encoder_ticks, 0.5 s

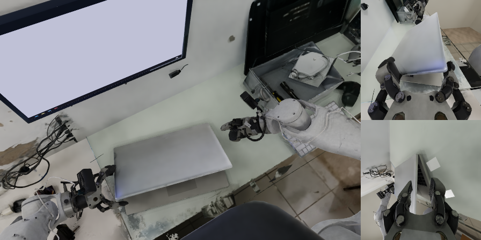R joints 43 -2 -56 -106 64 20 29, 419 -321 73, 47 53 -71, -49 -51 -71, 45. L joints -8 -54 48 -69 45 -41 64, 424 90 112, -11 -98 -17, -99 11 -1, 110. Camera 189 12 914, 38 -22 -90, -50 -86 0
2541,2023,1406,847,2773,2274,2382,45,1959,1431,2591,1262,2557,1584,2779,110

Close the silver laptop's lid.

2541,2023,1404,847,2773,2274,2381,45,1966,1435,2594,1256,2562,1592,2781,108
